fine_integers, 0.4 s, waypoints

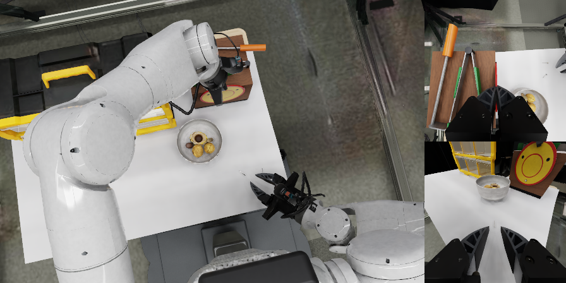R 202 -115 44, 62 54 -57, 65 -76 0, 25. L 462 -64 164, 0 -28 -96, -100 3 0, 3. Camera 155 31 1025, 19 -4 -98, -21 -98 0
20153,-11524,4396,-23667,-8825,-12465,2483,46242,-6383,16423,20356,-20967,3007,311

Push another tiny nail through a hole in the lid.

20918,-10723,3320,-23679,-8822,-12412,2535,46241,-6390,16424,20347,-20969,3013,0
